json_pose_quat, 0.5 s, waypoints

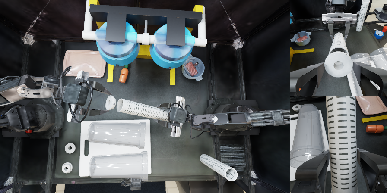R 16 -82 204, 15 82 -55, 98 -18 0, 48. L 48 99 330, -14 -81 -56, -98 18 -1, 50. Camera -7 0 856, 14 -5 -99, -1 -100 5
{"right": {"position": [0.016, -0.082, 0.204], "rotation": [0.303, -0.676, -0.563, -0.365], "gripper": 0.048}, "left": {"position": [0.048, 0.099, 0.330], "rotation": [0.355, 0.566, -0.680, 0.302], "gripper": 0.050}}

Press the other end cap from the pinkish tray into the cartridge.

{"right": {"position": [0.016, -0.081, 0.204], "gripper": 0.030}, "left": {"position": [0.045, 0.085, 0.320], "gripper": 0.035}}
